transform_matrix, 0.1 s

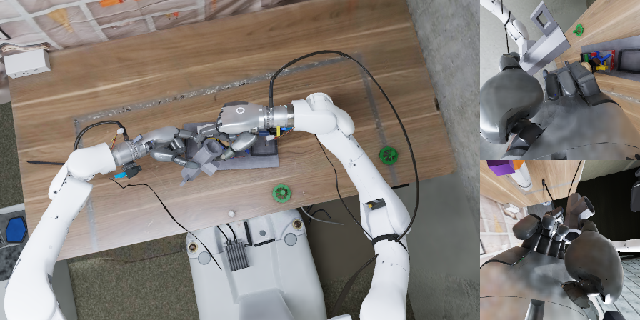R 492 53 378, -37 69 -63, -73 -63 -26, 37, tips -51 -136 240, -50 -186 240, -11 -127 172, 11 -127 167, 23 -134 139. L 483 89 350, -71 -65 -27, 65 -47 -60, 58, tips -79 132 220, -79 203 222, -32 148 127, -13 151 125, 2 166 111. Camera 290 20 1384, 16 -3 -99, -21 -98 0
right matrix: 0.573 -0.733 -0.368 0.492 -0.363 -0.629 0.687 0.053 -0.735 -0.260 -0.626 0.378; gripper: 0.037; thumb: -0.051 -0.136 0.240; index: -0.050 -0.186 0.240; middle: -0.011 -0.127 0.172; ring: 0.011 -0.127 0.167; little: 0.023 -0.134 0.139
left matrix: -0.263 0.652 -0.711 0.483 0.596 -0.470 -0.651 0.089 -0.758 -0.595 -0.265 0.350; gripper: 0.058; thumb: -0.079 0.132 0.220; index: -0.079 0.203 0.222; middle: -0.032 0.148 0.127; ring: -0.013 0.151 0.125; little: 0.002 0.166 0.111

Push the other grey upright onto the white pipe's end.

right matrix: 0.573 -0.732 -0.368 0.492 -0.362 -0.629 0.688 0.053 -0.735 -0.261 -0.626 0.378; gripper: 0.000
left matrix: -0.264 0.650 -0.712 0.479 0.594 -0.472 -0.651 0.085 -0.760 -0.595 -0.262 0.347; gripper: 0.053; thumb: -0.079 0.133 0.220; index: -0.079 0.202 0.222
